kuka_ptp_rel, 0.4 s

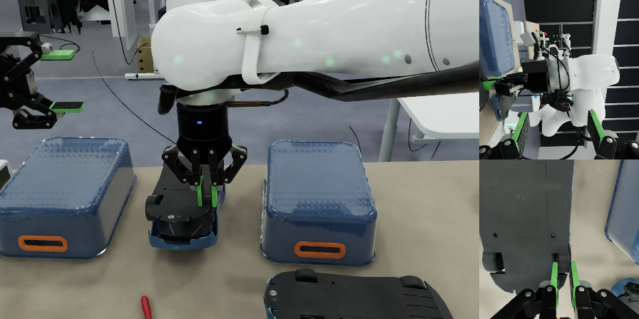R joints 28 40 17 -67 -6 101 50, 543 60 122, -8 -2 -100, -9 -100 2, 17. L joints 0 16 15 -109 -85 75 38, 577 248 309, -2 -100 0, 0 0 100, 76. Camera -85 34 571, 86 -3 -52, -4 -100 0

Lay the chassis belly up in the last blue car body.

R: PTP_REL {A1 0.07, A2 -0.25, A3 -0.39, A4 -4.56, A5 -0.25, A6 4.75, A7 0.07}
R: GRIP(0.4)
L: GRIP(75.7)
